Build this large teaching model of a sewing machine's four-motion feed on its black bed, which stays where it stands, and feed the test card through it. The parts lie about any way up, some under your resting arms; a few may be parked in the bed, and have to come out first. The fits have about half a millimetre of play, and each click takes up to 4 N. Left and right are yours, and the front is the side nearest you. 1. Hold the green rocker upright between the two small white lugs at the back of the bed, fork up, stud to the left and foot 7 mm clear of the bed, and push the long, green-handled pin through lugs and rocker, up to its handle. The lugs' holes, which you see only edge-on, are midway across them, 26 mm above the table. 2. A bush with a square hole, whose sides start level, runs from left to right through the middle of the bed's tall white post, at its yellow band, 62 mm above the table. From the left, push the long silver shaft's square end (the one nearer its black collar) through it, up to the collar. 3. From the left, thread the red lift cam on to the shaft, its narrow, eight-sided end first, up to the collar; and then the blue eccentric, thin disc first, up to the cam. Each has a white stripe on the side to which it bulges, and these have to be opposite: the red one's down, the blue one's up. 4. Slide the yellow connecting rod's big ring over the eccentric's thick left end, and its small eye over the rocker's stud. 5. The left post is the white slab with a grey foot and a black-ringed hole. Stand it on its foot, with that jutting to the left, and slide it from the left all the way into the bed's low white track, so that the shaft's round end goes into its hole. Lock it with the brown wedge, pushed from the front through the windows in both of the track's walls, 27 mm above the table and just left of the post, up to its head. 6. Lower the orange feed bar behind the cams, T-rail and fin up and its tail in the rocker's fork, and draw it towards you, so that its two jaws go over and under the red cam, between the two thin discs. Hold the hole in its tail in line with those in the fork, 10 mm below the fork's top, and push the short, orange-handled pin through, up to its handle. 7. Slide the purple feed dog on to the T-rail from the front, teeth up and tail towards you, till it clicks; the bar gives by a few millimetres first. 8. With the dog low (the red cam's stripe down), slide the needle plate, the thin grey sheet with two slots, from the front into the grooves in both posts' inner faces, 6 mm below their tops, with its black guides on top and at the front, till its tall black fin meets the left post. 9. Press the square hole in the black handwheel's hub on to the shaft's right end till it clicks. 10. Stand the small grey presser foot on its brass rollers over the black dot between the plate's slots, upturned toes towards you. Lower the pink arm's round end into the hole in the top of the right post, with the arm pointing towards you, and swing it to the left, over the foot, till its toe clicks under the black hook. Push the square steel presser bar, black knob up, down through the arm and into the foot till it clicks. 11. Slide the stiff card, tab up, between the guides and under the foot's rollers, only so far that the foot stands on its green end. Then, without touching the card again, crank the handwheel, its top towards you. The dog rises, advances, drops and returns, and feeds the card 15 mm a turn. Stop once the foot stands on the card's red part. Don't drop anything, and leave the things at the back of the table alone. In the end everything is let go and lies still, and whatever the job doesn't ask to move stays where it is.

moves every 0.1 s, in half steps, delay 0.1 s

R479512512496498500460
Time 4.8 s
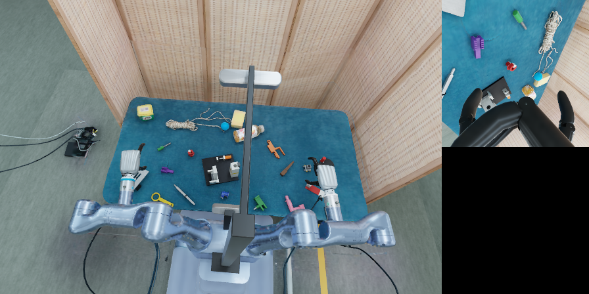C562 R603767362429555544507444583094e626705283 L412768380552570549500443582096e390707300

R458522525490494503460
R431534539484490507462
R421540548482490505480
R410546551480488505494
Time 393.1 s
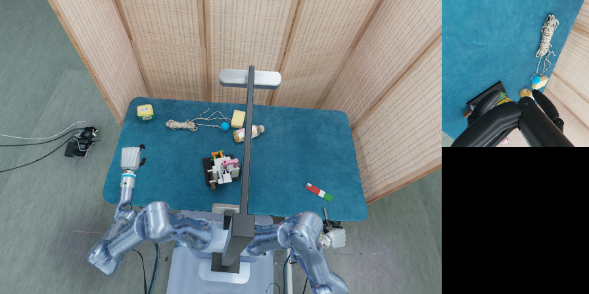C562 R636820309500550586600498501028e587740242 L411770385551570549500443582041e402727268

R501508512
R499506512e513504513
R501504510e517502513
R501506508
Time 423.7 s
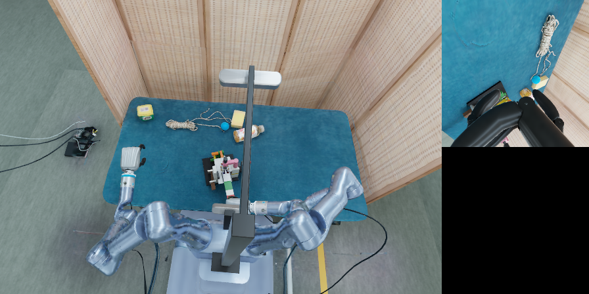C562 R516791326499600500401499483008e611707322 L411770385551570549500443582042e402727268

R499500512
R499500514
R499500512
R499500512
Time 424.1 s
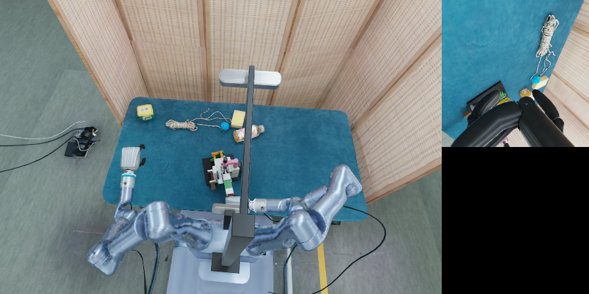C562 R516791328499600500401499483008e610706324 L411770385551570549500443582042e402727268

R497500516
R497500514
R499500512
R499500512
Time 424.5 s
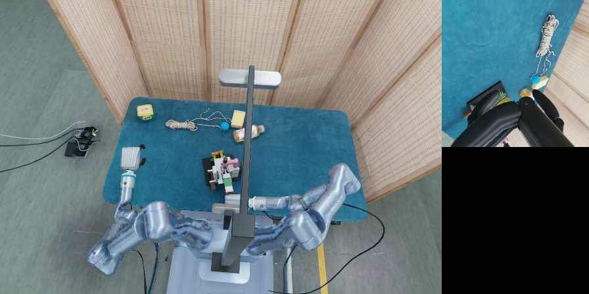C562 R515791330499600500401499483008e609705325 L411770385551570549500443582042e402727268

R499500512
R499500508
hold
hold
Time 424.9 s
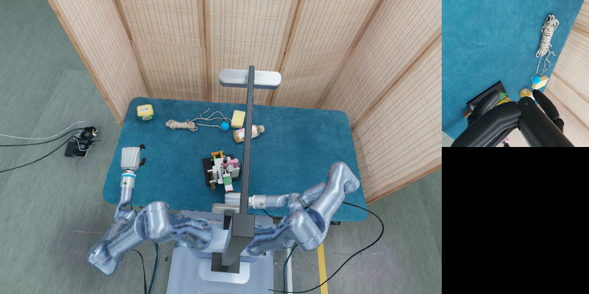C562 R515791332499600500401499483008e608705326 L411770385551570549500443582042e402727268

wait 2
R500500506
R499500512
R497500514502500500495
R497500514
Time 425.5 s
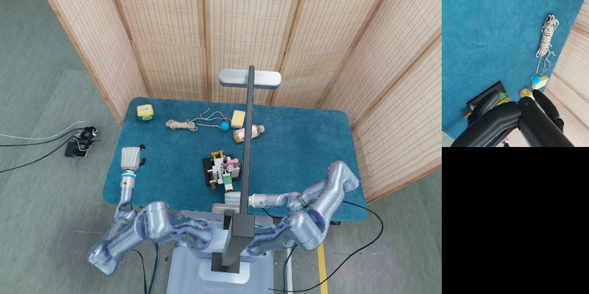C562 R515791333500600500401500483008e608704327 L411770385551570549500443582042e402727268

R497500514
R497500512
R497498512
R497498512
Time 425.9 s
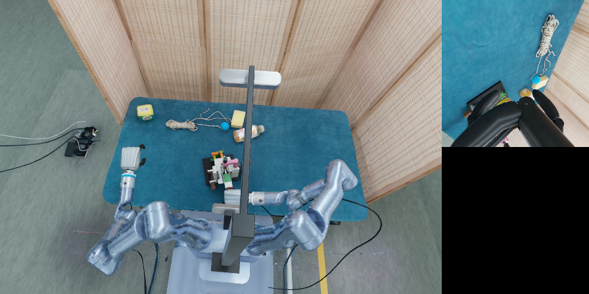C562 R515792336500600500401500483008e606703329 L411770385551570549500443582042e402727268

R497498512
R499500514
R497500514
R499498512
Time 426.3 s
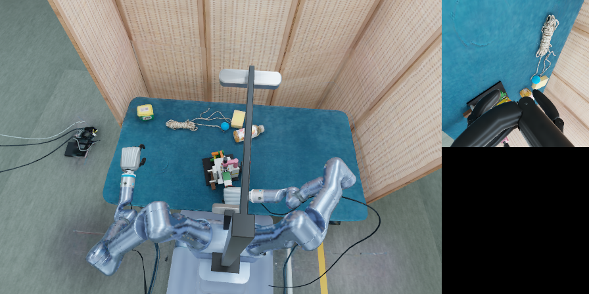C562 R514791338500600500401500483008e605703330 L411770385551570549500443582042e402727268

R499498508
R498500506
R500500504
R498500504
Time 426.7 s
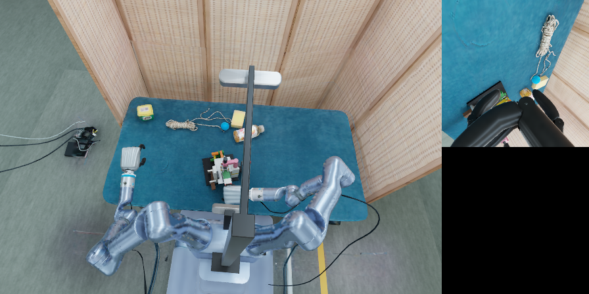C562 R514791340500600501401500483008e604702331 L411770385551570549500443582042e402727268

R498500504
R498500504
R498498504
R498498504
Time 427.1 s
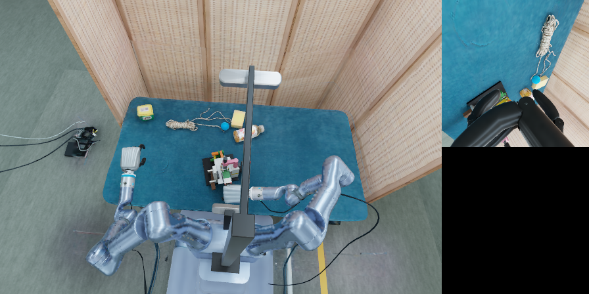C562 R514792341500600500401500483008e603702331 L411770385551570549500443582042e402727268

R499498510
R497498514
R499498514
R497498514
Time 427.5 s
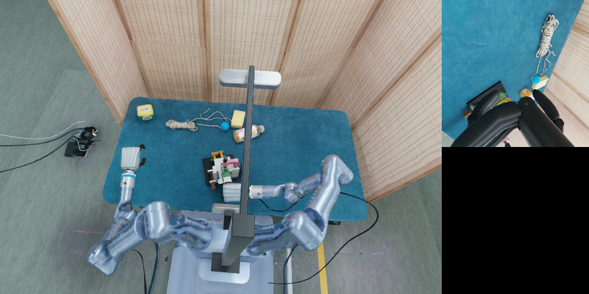C562 R513791343500600500401500483008e602701332 L411770385551570549500443582042e402727268

R497498516
R497498514
R497498512
R497500512
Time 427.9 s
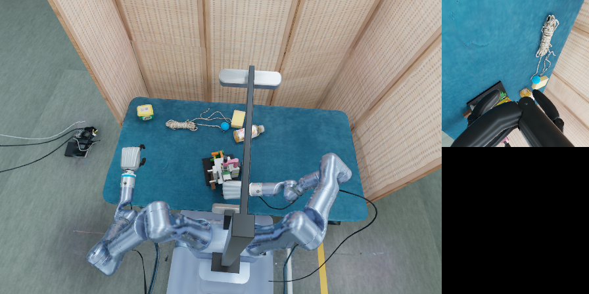C562 R513791346500600500401500483008e601700333 L411770385551570549500443582042e402727268

R497500510
R497498510
R497498512
R497498512
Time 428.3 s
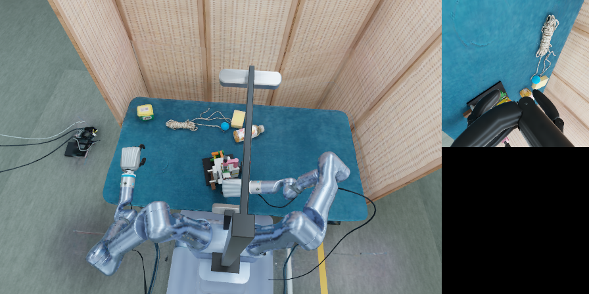C562 R513791349500600500401500484008e599699335 L411770385551570549500443582042e402727268

R497498508
R498500506
hold
R498500502
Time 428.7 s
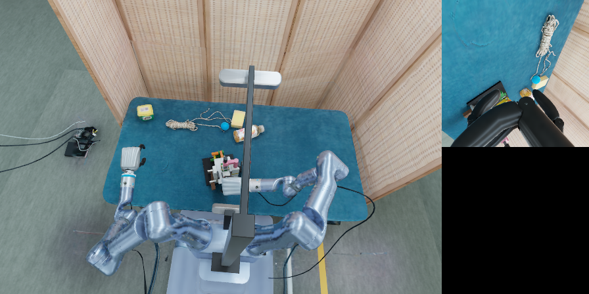C562 R512791350500600501401500483008e598699335 L411770385551570549500443582042e402727268

hold
hold
hold
hold
